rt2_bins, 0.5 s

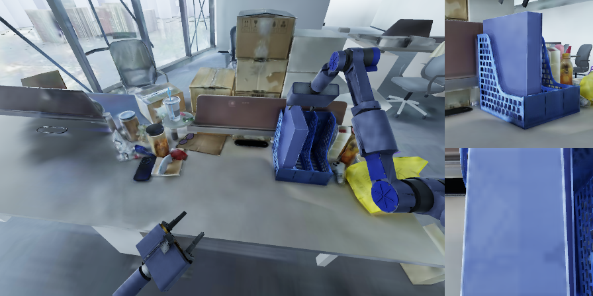R 884 -324 363, 58 -8 -81, -14 -99 0, 81. L 459 97 207, 66 -69 28, -73 -69 0, 82. Base. Camera 213 0 741, 74 0 -67, 0 -100 0

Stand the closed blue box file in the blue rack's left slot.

1 128 128 128 128 128 128 0 128 128 128 128 128 128 0 128 128 128
